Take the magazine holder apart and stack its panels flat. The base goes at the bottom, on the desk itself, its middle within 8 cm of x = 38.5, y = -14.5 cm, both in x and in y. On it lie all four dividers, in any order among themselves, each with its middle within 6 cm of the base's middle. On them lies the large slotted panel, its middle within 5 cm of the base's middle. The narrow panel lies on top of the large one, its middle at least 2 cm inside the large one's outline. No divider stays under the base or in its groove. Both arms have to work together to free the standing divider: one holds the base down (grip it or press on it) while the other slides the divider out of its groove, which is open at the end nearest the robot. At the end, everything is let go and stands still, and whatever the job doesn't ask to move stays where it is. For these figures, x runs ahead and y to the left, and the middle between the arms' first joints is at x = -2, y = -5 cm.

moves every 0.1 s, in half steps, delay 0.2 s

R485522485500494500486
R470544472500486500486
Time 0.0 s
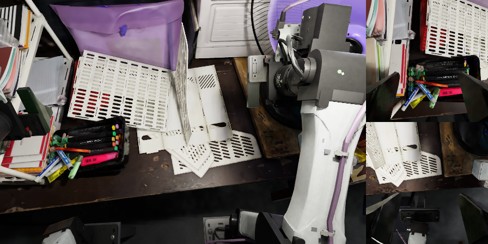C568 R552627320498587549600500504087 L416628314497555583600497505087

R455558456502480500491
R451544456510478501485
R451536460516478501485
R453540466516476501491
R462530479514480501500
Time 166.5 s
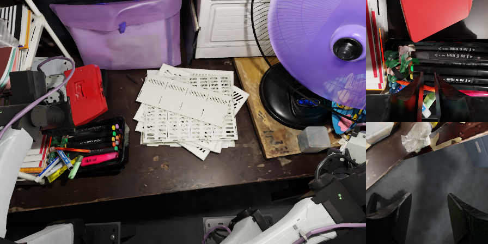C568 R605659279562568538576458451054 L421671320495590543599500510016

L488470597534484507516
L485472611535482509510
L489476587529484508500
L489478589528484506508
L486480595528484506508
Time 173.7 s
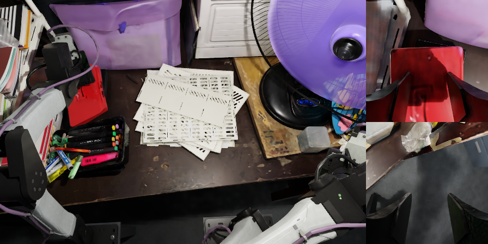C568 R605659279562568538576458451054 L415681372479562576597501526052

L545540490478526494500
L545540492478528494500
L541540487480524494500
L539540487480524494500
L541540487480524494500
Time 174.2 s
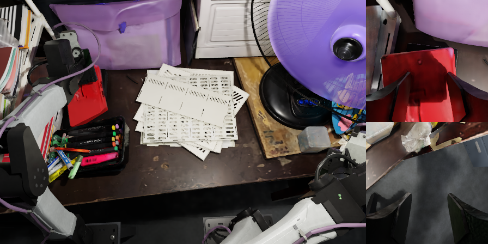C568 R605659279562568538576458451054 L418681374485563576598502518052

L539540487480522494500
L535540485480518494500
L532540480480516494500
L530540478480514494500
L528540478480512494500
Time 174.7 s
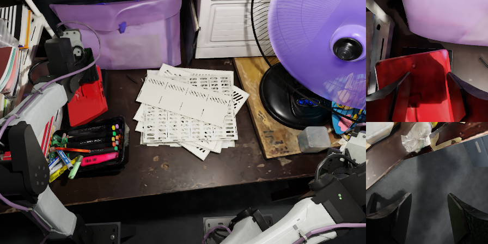C568 R605659279562568538576458451054 L420681376489563577599502512052

L528540478481512492500
L528540478481512492500
L528540478481512492500
L528540478481512492500
L519514483488508495500
L513490487494504500500
L511484483490512503500
L510478479485518509500
L510480471477530514500
L509480467470540518500
L507482466468546520505
L507482468468548522505
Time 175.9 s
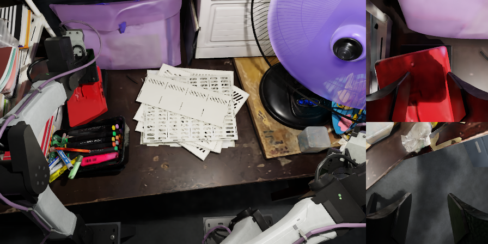C568 R605659279562568538576458451054 L421681374492568573600506505053

L506484472470548520505
L502484472470550520500
L502482472470550520500
L500482470468550520500
L500482470469548518500
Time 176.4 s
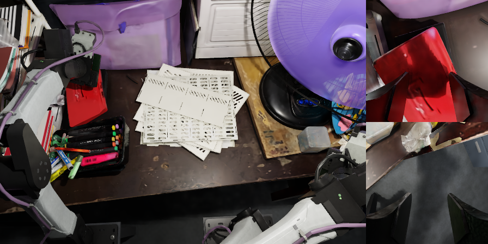C568 R605659279562568538576458451054 L422681369501580560596516477059

L501484466469548518500
L503484464469550518506
L503484462469550518506
L503482464469550518505
L505482462467550517500
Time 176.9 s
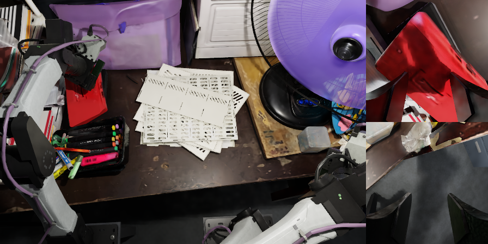C568 R605659279562568538576458451054 L421681365504590543584520450063

L499484460467550517500
L491484457466550519500
L472488454466548521500
L454490452464548523500
L442490453466546521500
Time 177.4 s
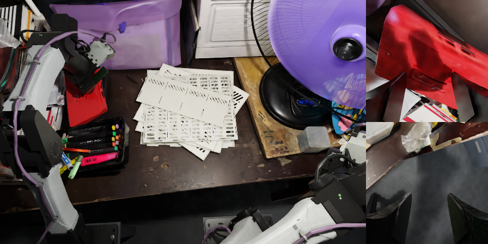C568 R605659279562568538576458451054 L422682362505596527568517428066

L435490455468542520500
L433488459472534518500
L449484466481524515500
L456484470483522513505
L464486473483520511505
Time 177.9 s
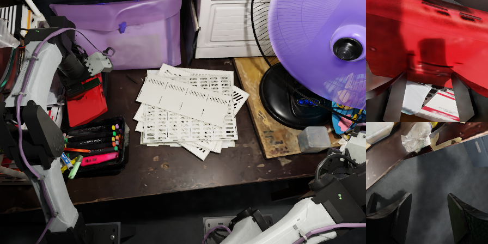C568 R605659279562568538576458451054 L414684357499600510545509411066

L464486473483518509500
L464486475485516509500
L464486475485514509500
L464486477485514509500
L466488475485512509500
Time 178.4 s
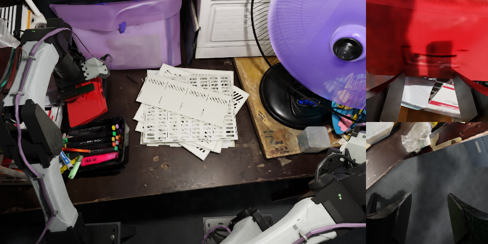C568 R605659279562568538576458451054 L409684355495600505536506407070

L468488477487512507500
L474486478489508507500
L480488478490506505500
L484488479490504503500
L486488479490504503500
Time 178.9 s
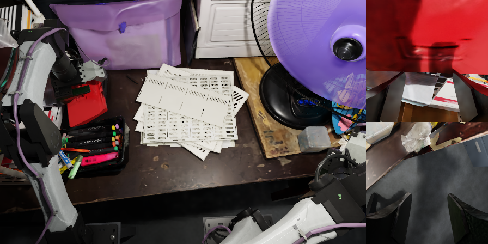C568 R605659279562568538576458451054 L406684355493600502531505405070

L486488479490502503500
L487486483492502503500
L493486489
L498490494
L500496496
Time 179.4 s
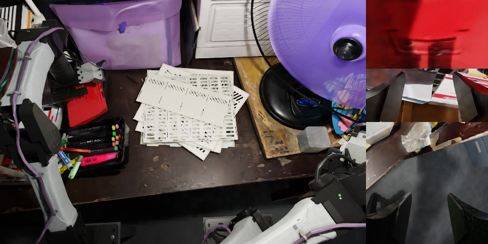C568 R605659279562568538576458451054 L404684353491600499529501404070

hold
hold
hold
hold
L500510502502498496500
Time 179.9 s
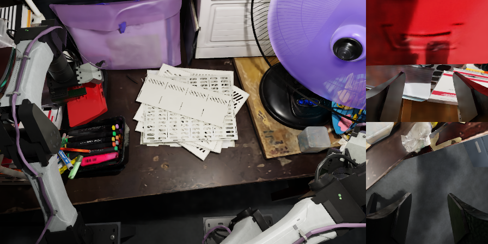C568 R605659279562568538576458451054 L404683352491600497529500404070

L498520502503498492500
L498530500503500488500
L498538502503500484500
L509530511505506484500
L520518524507512487500
L530514526507516489500
L534514529507518491500
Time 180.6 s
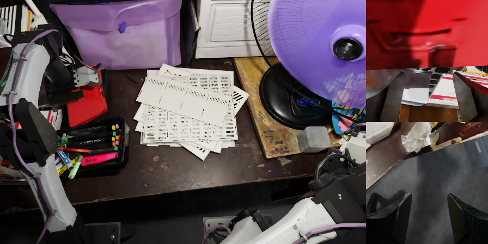C568 R605659279562568538576458451054 L402686350493600495529497404070

L534510533507520491500
L537506535507520491500
L534504531507516491500
L534506523505514490500
L537508519503516490500
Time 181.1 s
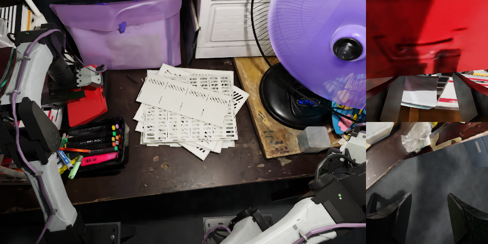C568 R605659279562568538576458451054 L403687353494600496520498402070

L537508519503516490500
L539510519503518490500
L541510517501518490500
L539510515501516490500
L537512513501512490500
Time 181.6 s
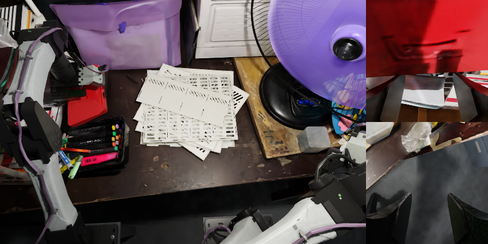C568 R605659279562568538576458451054 L405686356494600498513499401070

L534512507499508490500
L530512506499506490500
L530512506499506490500
L530512504499506490500
L528512502499506490500
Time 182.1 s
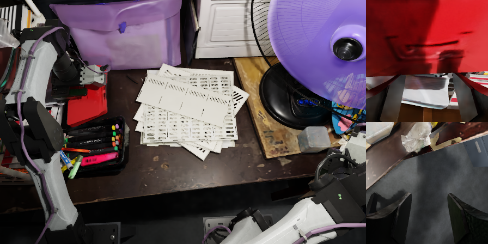C568 R605659279562568538576458451054 L406686357494600499509500400070

L524512500499504492500
L518510499498502494500
L506508496
L500508496
L498508496
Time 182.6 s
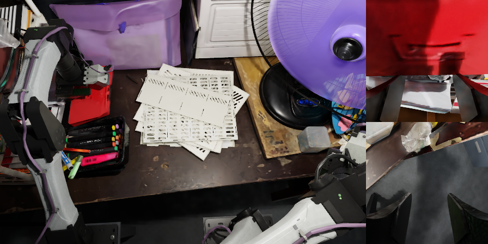C568 R605659279562568538576458451054 L410687358498600499506500400070

L496506496
L496504498
L496502500
L494500502
L494500502
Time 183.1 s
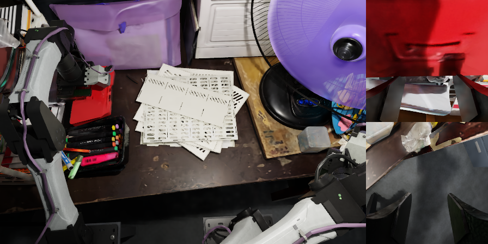C568 R605659279562568538576458451054 L410687357499600498506499400070

L494498502
L494498502
L494498502
L496498502
L496498502
L496498502
L496498502
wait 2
L496476502
L492452499502498500500
L507448493502482500494
L522448478500466500494
L535458463498454498488
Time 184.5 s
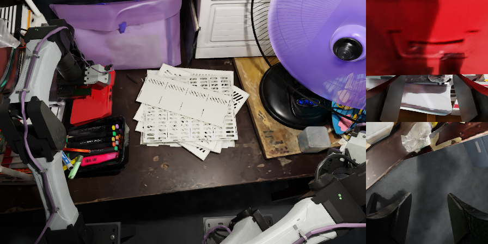C568 R605659279562568538576458451054 L410686358499600500507500400069

L545460459500448498490
L552456458502446498488
L555450458504444496492
L555444466510442497488
L553440468512442495491
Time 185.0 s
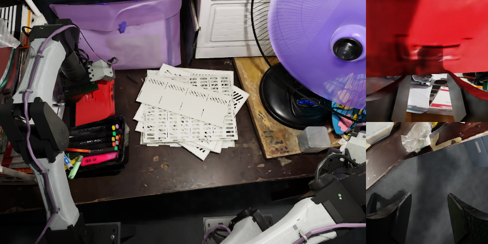C568 R605659279562568538576458451054 L415685353498600496533497405052

L548442472514440495488
L546444476516440495492
L540446479516440495491
L538446481518440495495
L533448483518440495492
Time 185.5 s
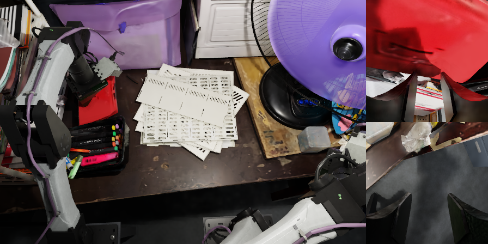C568 R605659279562568538576458451054 L423684347499600494562496422033

L530450482520442498494
L529450484520442498492
L527452484520442498495
L525452488520442498492
L523454486520442498495
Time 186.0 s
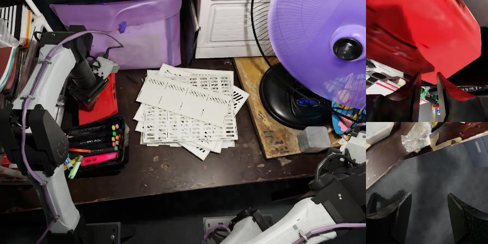C568 R605659279562568538576458451054 L427683341499600495583498444023

L523456488520442498492
L523456488520442498495
L521456492520446498494
L519456493520452498500
L516458495520458500500
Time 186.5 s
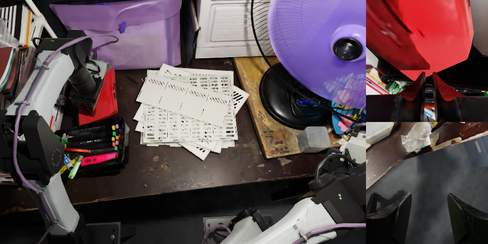C568 R605659279562568538576458451054 L431683336499600497598500479010

L516458497518460499495
L516458497518462499495
L514458497518462499500
L510458499518472499500
L508458505518482501500
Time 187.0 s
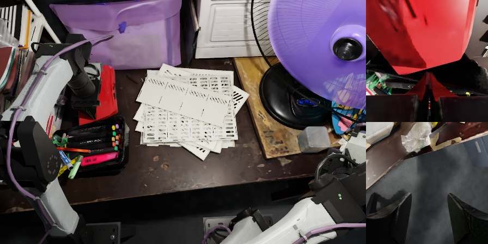C568 R605659279562568538576458451054 L433682333499600499600501504000

L505458510518490501504
L503460510516496501500
L501460508516498501500
L501460508516498501500
L501464508514500501500
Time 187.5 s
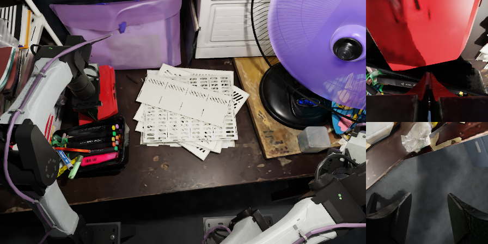C568 R605659279562568538576458451054 L434682332499600500599501513000

L500476506510500501500
L500492504
hold
hold
hold
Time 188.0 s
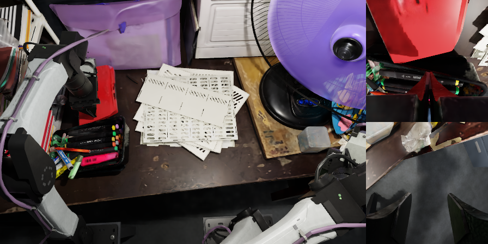C568 R605659279562568538576458451054 L435677333500600506599499514000

L518504505490496499500
L533504509482494499500
L537506513480494498500
L532526497476494498500
L522536478474494498500
L516536475476496498500
L514536481480498498500
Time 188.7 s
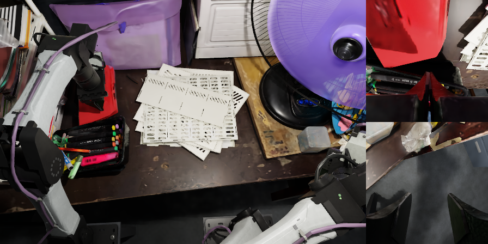C568 R605659279562568538576458451054 L440676337500600506599499516000

L510538481482498499500
L508540481484498499500
L508542481484498499500
L507544487486500499500
L509538493490500499500
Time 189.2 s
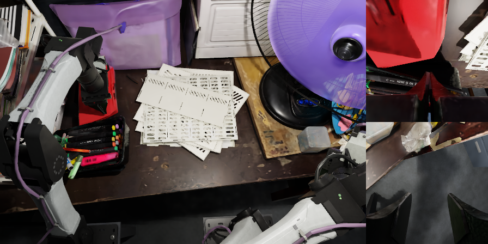C568 R605659279562568538576458451054 L442678336500600502599500517000

L506534494490500499500
L505532492490500499500
L502528494490500499500
L503528492490500499500
L503528492490500499500
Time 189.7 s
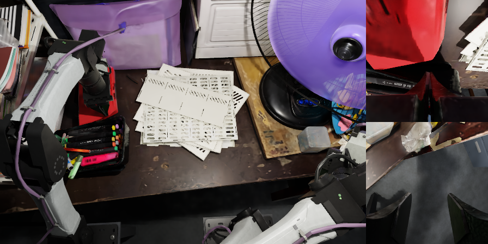C568 R605659279562568538576458451054 L442680335500600501599500517000

L503526492490500499500
L502518494492500497500
L502508496
hold
L502496498
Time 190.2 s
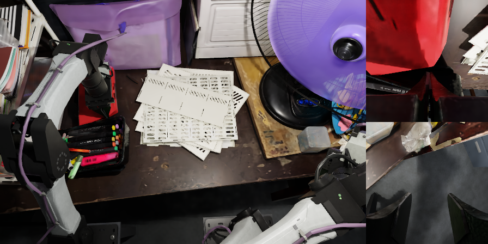C568 R605659279562568538576458451054 L442684334499600497599501517000

hold
hold
hold
hold
hold
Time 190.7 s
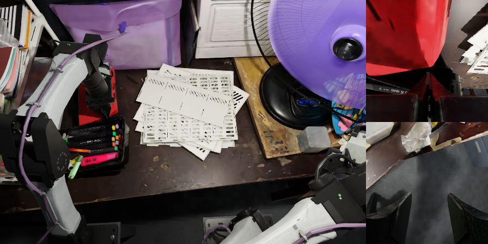C568 R605659279562568538576458451054 L443684334500600497599500517000

hold
L498504500
L498512502
L498520502
L498526504
L493522511502500502500
L487514517506498502500
L480512520506496502500
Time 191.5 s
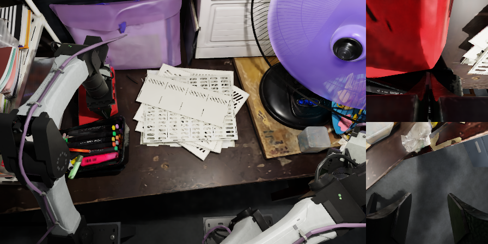C568 R605659279562568538576458451054 L443686334500600496599500517000

L474510522508496503500
L470508522508496503500
L468508524508496503500
L474508522508498503500
L474508524508498505500
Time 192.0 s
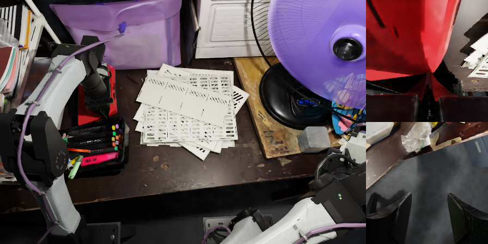C568 R605659279562568538576458451054 L441686335501600497598500519000

L476508526510498505500
L476508526510500505500
L472508530510498505500
L469508532512498505500
L469506532512500505500
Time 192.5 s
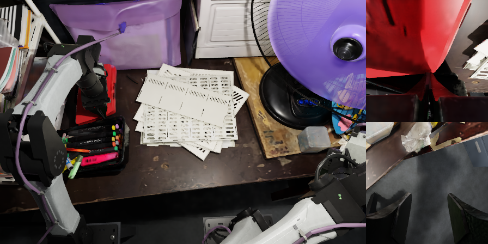C568 R605659279562568538576458451054 L439686335501600498598499522000

L476508530512500505500
L480506528510502505500
L484506527510502505500
L484506527510502505500
L484506527510502505500
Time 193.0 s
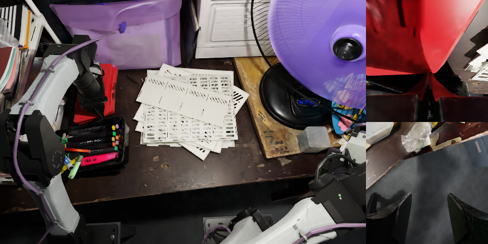C568 R605659279562568538576458451054 L437687336501600498597499523000

L484506527510502505500
L486506525510502505500
L489504515506502504500
L493500509
L496498504
L496498502
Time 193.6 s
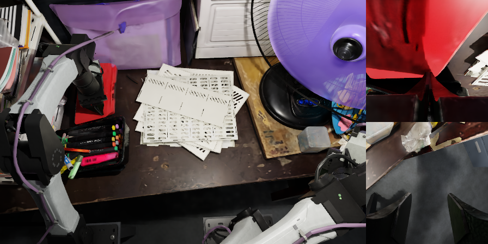C568 R605659279562568538576458451054 L436688339501600502597499523000

hold
hold
hold
hold
hold
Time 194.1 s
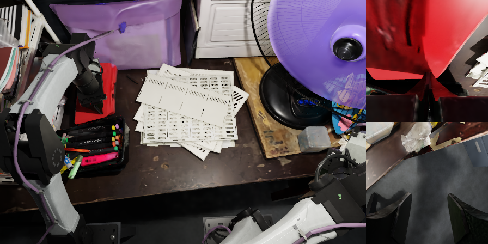C568 R605659279562568538576458451054 L435687340500600503598500522000

hold
L500488498
L500476498
L502466498
L501462488
L502460480492500499500
L502460474490500499500
L504470474488516499514
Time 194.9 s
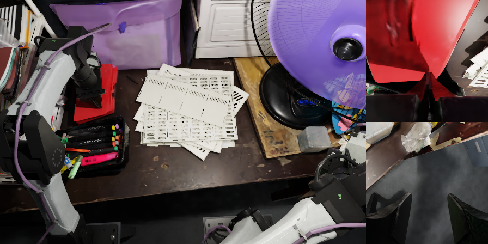C568 R605659279562568538576458451054 L435683343499600508598499522000

L508482475488532499508
L510492475486544501510
L514496477486552501500
L516494479488556501510
L518490479488558499507
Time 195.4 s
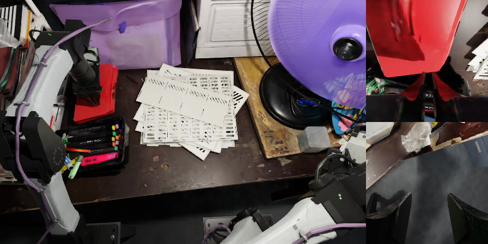C568 R605659279562568538576458451054 L434679344499600508599500510011

L518490479488558499511
L516490481490558499507
L516492481488558499511
L518492481488560499507
L519494483488560499510
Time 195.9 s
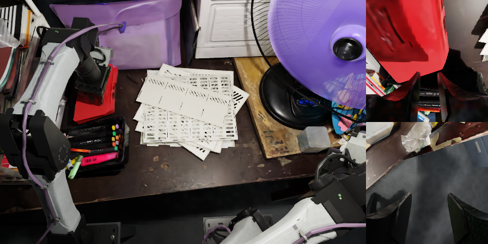C568 R605659279562568538576458451054 L435678345499600507597503477027

L520494480488560499506
L518496479488560499511
L518494481488560499507
L517496483490560499510
L517496483490560499506
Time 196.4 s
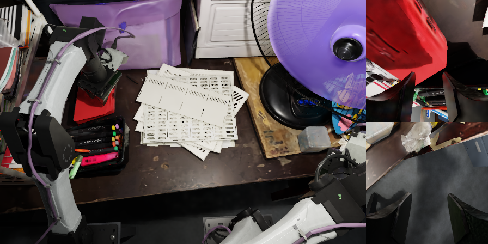C568 R605659279562568538576458451054 L437678346499600506586504449040

L518498481488560499509
L518498481488560499506
L518500479488558499509
L518502477488558499506
L518504477488560501509
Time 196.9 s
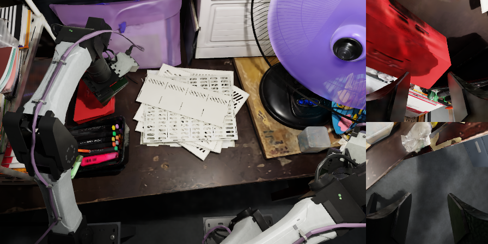C568 R605659279562568538576458451054 L438678347499600505561505421056

L516506475488560501506
L516504475488560501509
L516502477490560499506
L518498479492560499509
L518496481494560498505
